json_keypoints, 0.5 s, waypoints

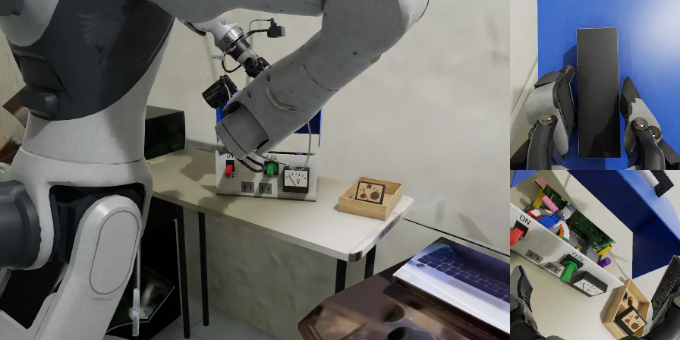R 278 -154 216, 81 54 -21, 53 -56 63, 120. L 456 -70 277, 30 -65 -70, -89 -45 4, 39. Camera -517 -756 445, 75 58 -32, 61 -79 0
{"right": {"points": [180.7, -219.8, 240.5, 241.0, -115.5, 171.5, 315.6, -193.5, 260.2]}, "left": {"points": [420.1, 7.4, 361.2, 429.6, -83.3, 277.9, 482.4, -56.6, 275.8]}}

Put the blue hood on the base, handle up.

{"right": {"points": [173.2, -216.6, 234.0, 235.2, -112.9, 165.2, 309.9, -196.4, 249.8]}, "left": {"points": [409.9, 3.7, 283.0, 440.8, -76.2, 198.3, 458.6, -67.2, 198.7]}}
